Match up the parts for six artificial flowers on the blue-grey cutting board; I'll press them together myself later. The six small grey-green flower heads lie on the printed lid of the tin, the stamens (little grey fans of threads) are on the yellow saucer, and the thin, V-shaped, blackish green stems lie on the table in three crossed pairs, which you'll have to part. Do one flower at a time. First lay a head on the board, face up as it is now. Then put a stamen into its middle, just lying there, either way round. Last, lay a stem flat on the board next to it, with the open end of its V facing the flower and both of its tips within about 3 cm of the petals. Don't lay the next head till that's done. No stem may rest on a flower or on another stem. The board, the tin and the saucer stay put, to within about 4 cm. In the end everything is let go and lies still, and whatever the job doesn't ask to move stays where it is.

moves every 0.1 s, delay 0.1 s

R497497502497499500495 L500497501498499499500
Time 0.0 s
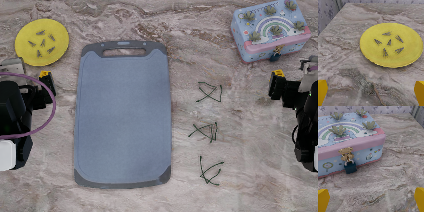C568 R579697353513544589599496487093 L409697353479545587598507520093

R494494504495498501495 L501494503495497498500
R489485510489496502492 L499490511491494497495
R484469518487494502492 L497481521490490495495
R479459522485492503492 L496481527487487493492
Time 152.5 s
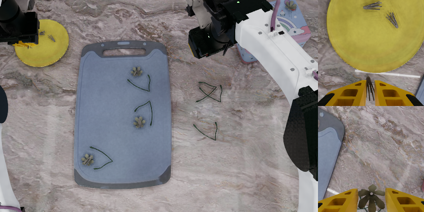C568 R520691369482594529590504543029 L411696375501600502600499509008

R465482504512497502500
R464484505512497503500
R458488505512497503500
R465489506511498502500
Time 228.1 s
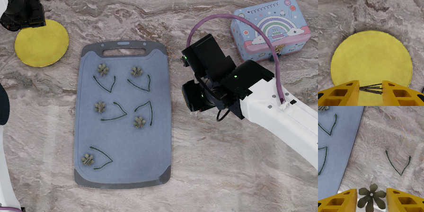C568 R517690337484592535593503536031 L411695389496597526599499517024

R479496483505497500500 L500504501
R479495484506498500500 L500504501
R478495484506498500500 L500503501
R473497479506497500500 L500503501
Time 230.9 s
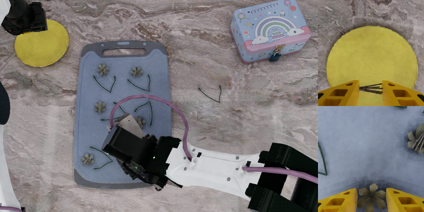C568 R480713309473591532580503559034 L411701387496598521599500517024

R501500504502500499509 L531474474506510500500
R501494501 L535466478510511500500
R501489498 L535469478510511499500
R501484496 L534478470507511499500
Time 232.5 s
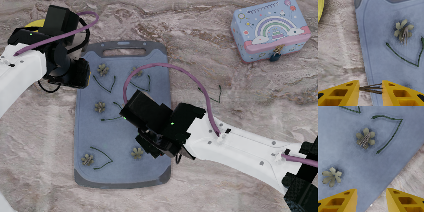C568 R494701317483595526576495565030 L442699351504597522598501481024

R522481510493493500492 L524488472503507498500
R520482509492491500492 L524488473504506498500
R520484509491490499494 L524490471503506498500
R524486513490489498500 L526492463502506498500
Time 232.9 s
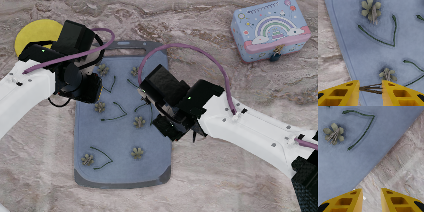C568 R503700325486597522572495569018 L450698343506597522596500471024

R522490509491493498500 L521490471502504498500
R523497506490492497500 L521490472503504498500
R524499505488491496500 L521491470503504498500
R526498511488490496500 L524493462502505498500
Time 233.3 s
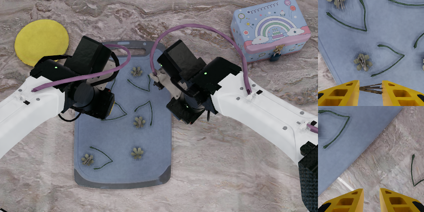C568 R511698333489598518568494573017 L458698334509597522593500462024

R521496508490493498500 L519492471502503498500
R521496507490492498500 L517492473502503498500
R522498505489491497500 L518493470502503499500
R525499511488491496500 L521494464502504499500
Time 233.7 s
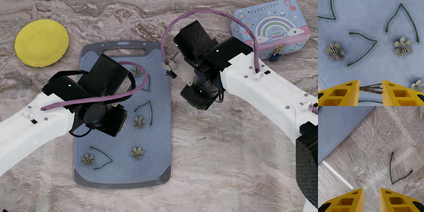C568 R519698340493599514564493577017 L466698325512597520589499455024

R522499506489494498500 L517493470502503499500
R516502499490494498500 L513496475502501499500
R510504493490494499500 L510499479502500499500
R508505494491495499500 L509501478502501499500
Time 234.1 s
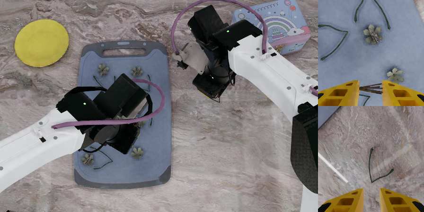C568 R526700346497599510560494580017 L473698317513597519585499448024

R508505496491496499500 L510499479
R508503496492498499500 L508497484502500498500
R505499495493498500500 L505495489503499498500
R503500492493499500500 L502498492503499498500
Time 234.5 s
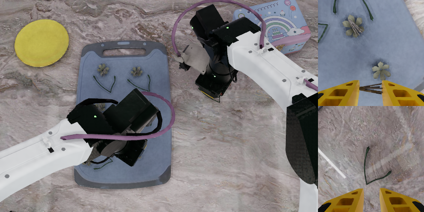C568 R528703348499600506556495583017 L477700311514597518583499444024

R502501490493499500500 L500501493
R500503490493499500500 L500503494502499499500
R500504490493499500500 L501503494
R500505490494499500500 L501504495502500499500
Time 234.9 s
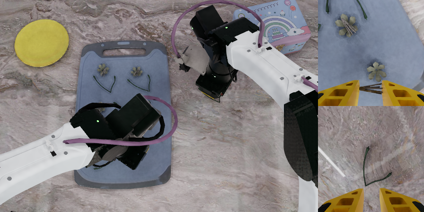C568 R529705348500600505554496584017 L478701310515597519582499443024

R499504491494499500500 L500505494
R499502491495499500500 L498504495
R499501491495500500500 L498503495
R499499491495500501500 L497503495
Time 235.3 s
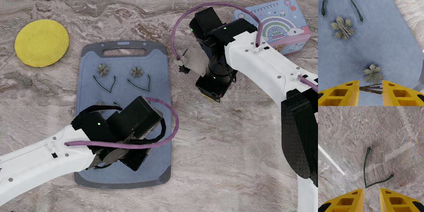C568 R529707348501600504554497584017 L479702310516597520581498442024

R499499492495500501500 L496503495
R499499492495500501500 L496503494
R499499492496500501500 L495503494
R499498492496500500500 L496502495
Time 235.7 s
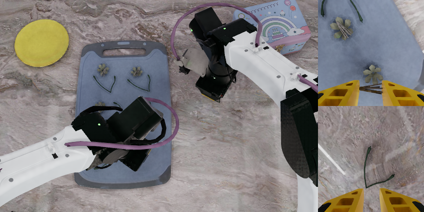C568 R529707347501600503553497584017 L479702310516597520581498442024

R499497494497500501500 L498499498
R498497496 L499497500
R498498498 L500496500
R498498499 L500496500
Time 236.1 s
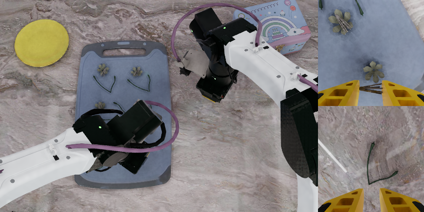C568 R529707346502600500553499585017 L478703309515597520582499443024

R498499499 L500496500
L500497500
hold
hold
